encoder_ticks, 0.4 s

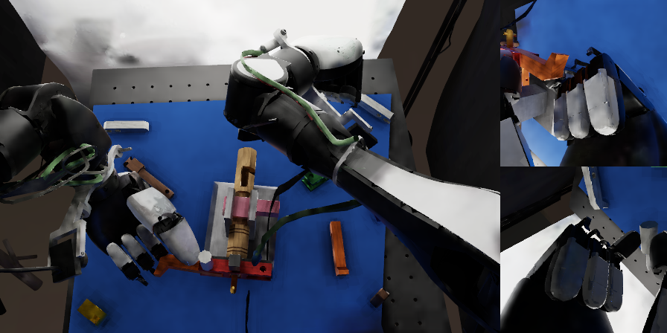R joints -12 -114 117 -64 -71 15, 580 -84 52, 21 27 -94, -79 62 0, 10, tips 47 91 64, 49 54 69, 27 75 4, 40 74 -11, 54 71 -26. L joints 19 -80 101 -31 81 2, 354 81 94, -19 -98 -2, -2 3 -100, 21, tips 31 -98 70, 28 -54 73, 13 -73 13, 26 -76 -3, 41 -77 -15. Camera 174 17 684, 46 -1 -89, -2 -100 0
1908,756,3378,1318,1237,2216,10,47,91,64,49,54,69,27,75,4,40,74,-11,54,71,-26,2265,1136,3199,1691,2968,2075,21,31,-98,70,28,-54,73,13,-73,13,26,-76,-3,41,-77,-15

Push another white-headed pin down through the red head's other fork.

1908,756,3378,1318,1237,2216,1,47,91,64,49,54,69,27,75,4,40,74,-11,54,71,-26,2306,1241,3082,1648,2865,1995,27,31,-98,70,28,-54,73,13,-73,13,26,-76,-3,41,-77,-15
